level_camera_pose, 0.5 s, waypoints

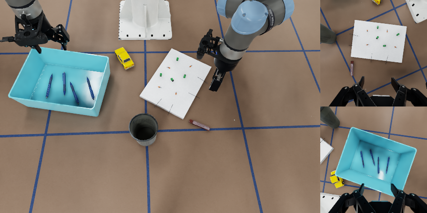R -370 635 507, 0 100 0, -98 0 -20, 87. L 242 670 413, 1 100 0, 40 -1 92, 88. Camera 802, 4 91 41, 100 -5 0
R408659377500600500402500480087 L561667353501600500540499592088

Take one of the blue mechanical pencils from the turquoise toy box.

L555668356500600501547499588088
